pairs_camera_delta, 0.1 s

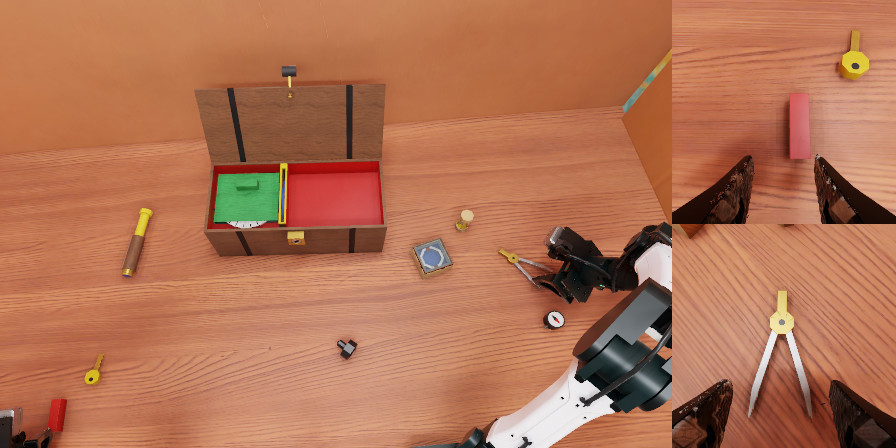R 427 89 905, -44 2 90, 59 -74 31, 61. L -527 374 780, -8 -19 98, 99 -9 6, 45. Camera 909, -1 -43 -90

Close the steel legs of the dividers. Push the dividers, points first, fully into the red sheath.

R: position x=-9 y=+2 z=+18 rotation rx=-0.9 ry=-0.9 rz=+1.1 grip=+1 | L: position x=+10 y=-3 z=+21 rotation rx=-0.2 ry=+1.8 rz=-0.8 grip=-1
